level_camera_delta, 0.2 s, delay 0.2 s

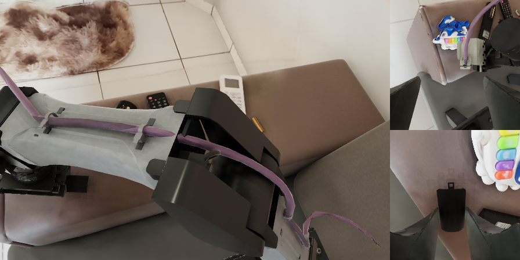R -176 537 147, -21 98 2, -1 -2 100, 32. L -369 333 108, 33 61 72, 89 -45 -3, 81. Camera 578, 13 88 45, 99 -15 0

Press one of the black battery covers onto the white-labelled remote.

R525465544505462506495 L500500500500500500501
